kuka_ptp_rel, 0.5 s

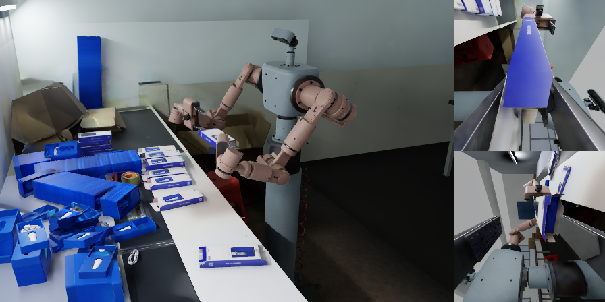R joints -66 72 86 -89 110 92 22, 400 -104 329, -11 99 1, 1 1 -100, 81. L joints -121 -99 79 -85 -88 118 -26, 377 126 284, -33 -94 0, 0 0 100, 29. Camera 944 1739 874, -32 -88 -34, -94 34 0

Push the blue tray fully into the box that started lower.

R: PTP_REL {A1 0.72, A2 1.91, A3 -1.28, A4 0.98, A5 -1.88, A6 -0.99, A7 -0.50}
R: GRIP(81.7)
L: PTP_REL {A1 -0.02, A2 0.13, A3 0.02, A4 0.12, A5 -0.12, A6 0.01, A7 0.07}
L: GRIP(25.2)
